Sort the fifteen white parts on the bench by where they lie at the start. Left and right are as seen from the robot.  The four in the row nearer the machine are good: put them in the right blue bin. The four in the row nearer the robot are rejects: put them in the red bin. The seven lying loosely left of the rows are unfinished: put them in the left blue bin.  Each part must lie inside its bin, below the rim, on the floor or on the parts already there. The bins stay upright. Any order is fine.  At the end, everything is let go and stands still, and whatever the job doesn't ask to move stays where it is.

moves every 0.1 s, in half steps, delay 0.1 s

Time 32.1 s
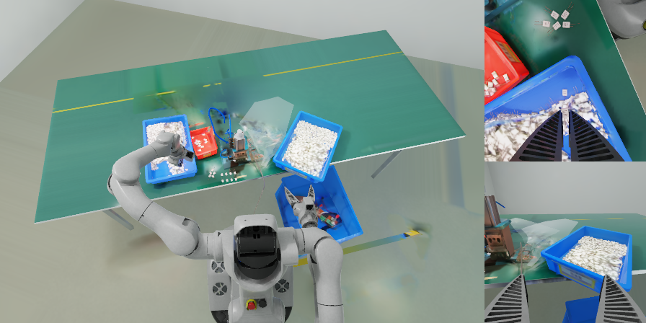C561 R572807391493539592600498509119e563754229 L412828434490598517473514405010e407690353

L486586503504514504500
L494566500503510503500
L497546497500506503500
L497520497500502503514
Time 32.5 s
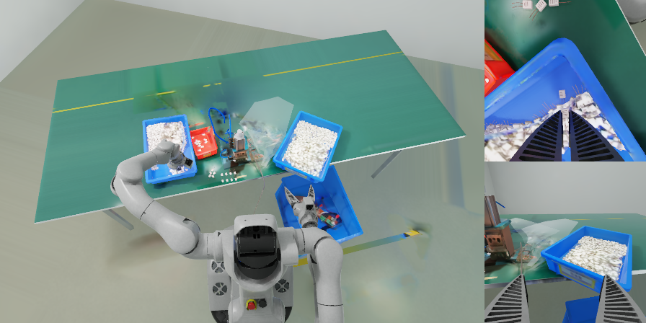C561 R572807391493539592600498509119e563754229 L409841435490597522465517408010e407697356

L497508497500502500512e496508499
L497500500500500500506
hold
hold
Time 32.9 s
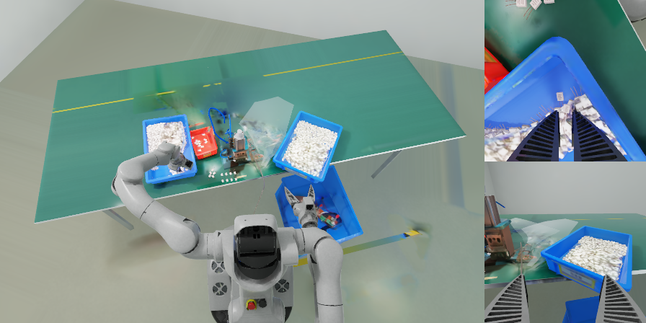C561 R572807391493539592600498509119e563754229 L409843435490597522464517408020e407699357

hold
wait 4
L500484500499504499500
L501466496496506499500
L507432493494512497500
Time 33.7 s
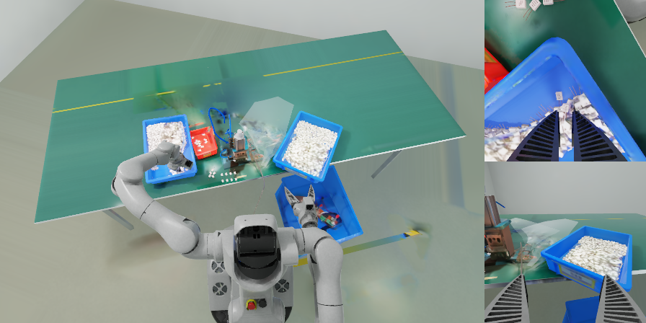C561 R572807391493539592600498509119e563754229 L409842434490597521463516408020e407697356

L512406487491516495500
L538414491490518493500
L558434490490518493500
L598464487488520492500
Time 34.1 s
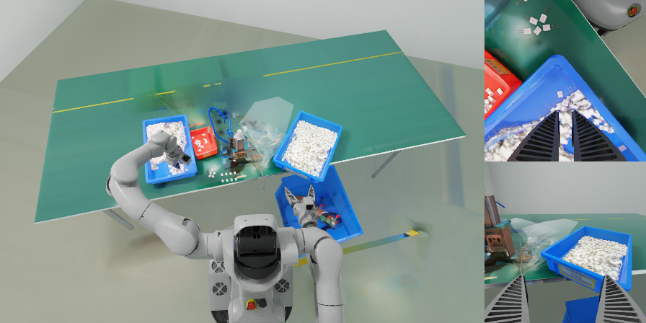C561 R572807391493539592600498509119e563754229 L413827432495599514454511412020e407691353

L624484486485522492500
L638500476483524492500
L636508472484524494500
L618516475487522494500
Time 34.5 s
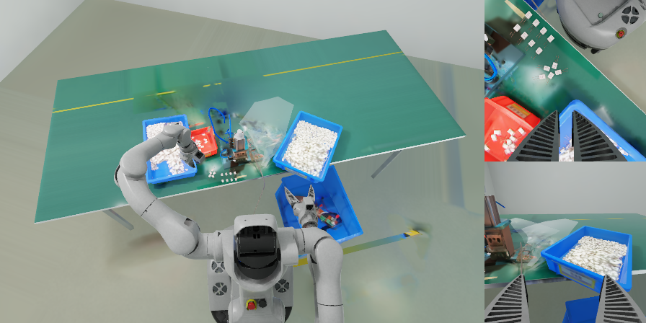C561 R572807391493539592600498509119e563754229 L438823430502600506442506419020e415688359

L598522478487518494500
L566552481486518495500
L543578482486518495500
L523590480486516495500
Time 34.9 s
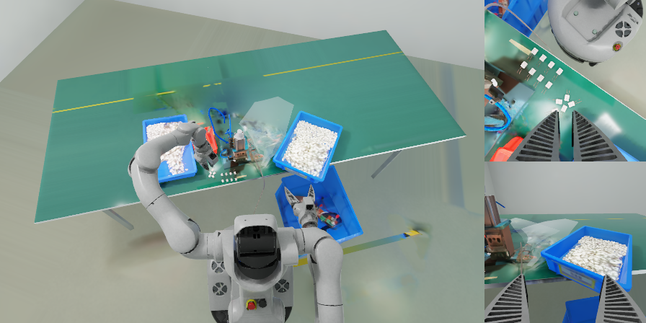C561 R572807391493539592600498509119e563754229 L455829427506600497432502427020e424693367

L515590484488514495500
L508568488494508497500
L507544490
L506518497
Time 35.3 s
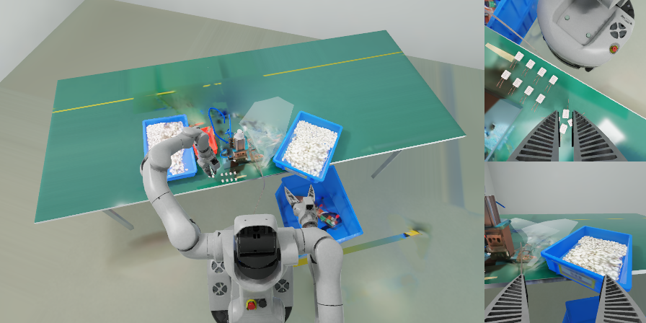C561 R572807391493539592600498509119e563754229 L457844425508599490427499432020e429704373

L501506499
hold
hold
L503506500
L501512499
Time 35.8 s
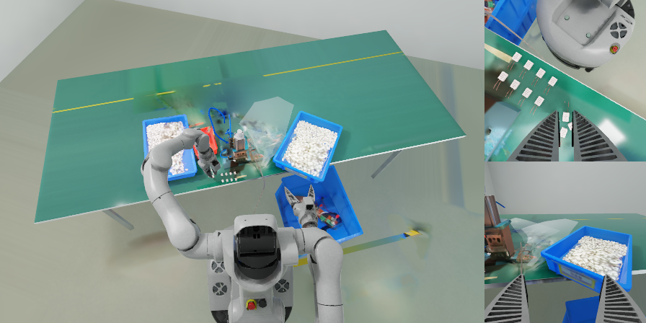C561 R572807391493539592600498509119e563754229 L458845424508599490427499432020e429706373

L501516496
L500516497
L499514499
L499510499
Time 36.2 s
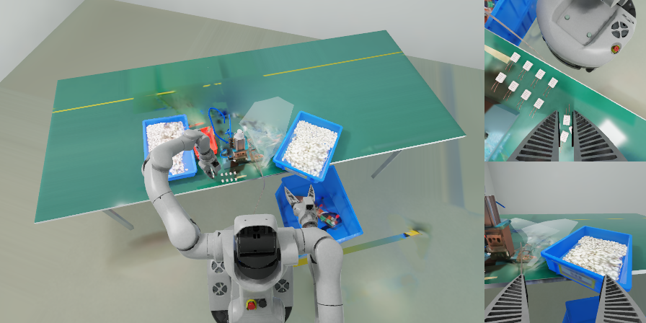C561 R572807391493539592600498509119e563754229 L458847424508599490427499432020e429707374

L499506499
L499504499
L499504499500500500495
L499504499500500500495
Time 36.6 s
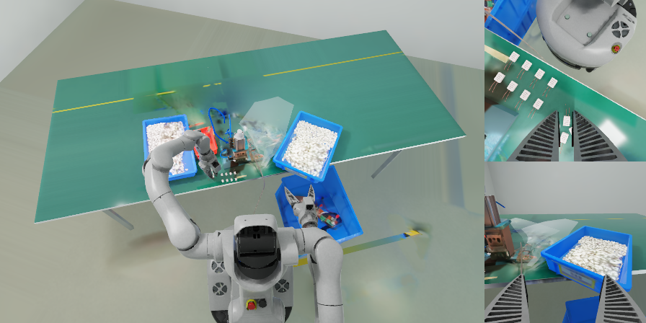C561 R572807391493539592600498509119e563754229 L458848424508599490427499432019e429707374

L499502499500500500495
L497502500500500500495
L499502501500500500495
L500500500500500500495
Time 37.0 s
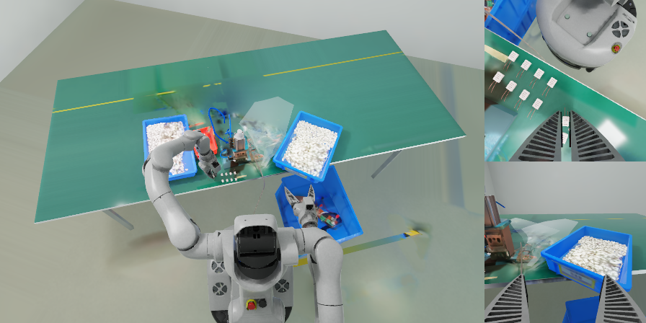C561 R572807391493539592600498509119e563754229 L458848424508599490427499432011e429707374

L501500499500500500495
L501500499500500500495
L501500499500500500495
L501500499500500500495
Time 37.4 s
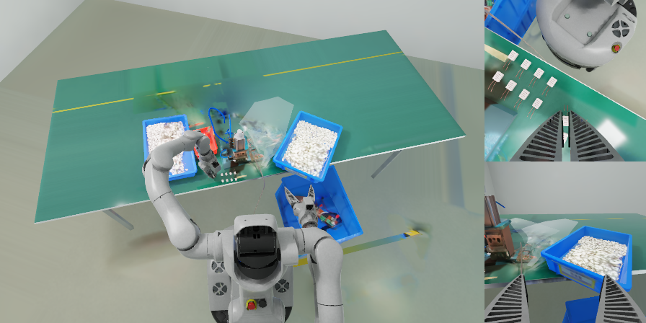C561 R572807391493539592600498509119e563754229 L458849424508599490427499432009e429707374

L500500500500500500507
hold
hold
hold
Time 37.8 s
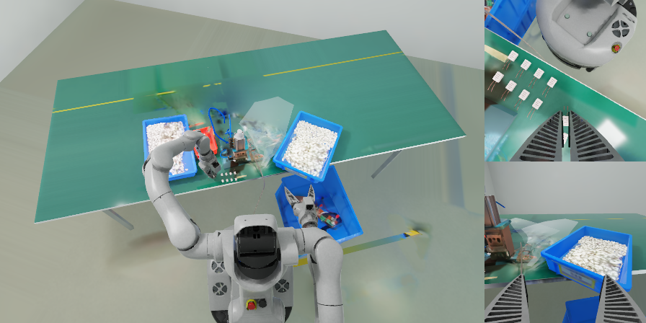C561 R572807391493539592600498509119e563754229 L458849424508599490427499432009e429707374

L499484501
L497468503
L495428506504506501500
L493398507507514504500
